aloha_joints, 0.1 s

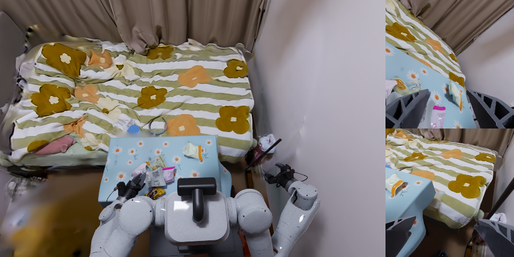R joints -131 -75 151 -121 10 29 72, 250 -413 241, 75 31 -58, 37 -93 -2, 79. L joints 164 -59 -116 -122 -75 2 -33, 238 268 205, 87 -43 -25, -14 -69 71, 47. Camera -113 29 1383, 47 -3 -88, -3 -100 2
[2.869, -1.024, -2.018, -2.137, -1.303, 0.027, -0.569, 0.60, -2.287, -1.310, 2.640, -2.119, 0.183, 0.499, 1.251, 1.00]

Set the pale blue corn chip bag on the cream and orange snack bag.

[2.764, -0.940, -1.856, -1.927, -1.335, -0.032, -0.618, 0.58, -2.287, -1.310, 2.640, -2.119, 0.183, 0.499, 1.251, 1.00]
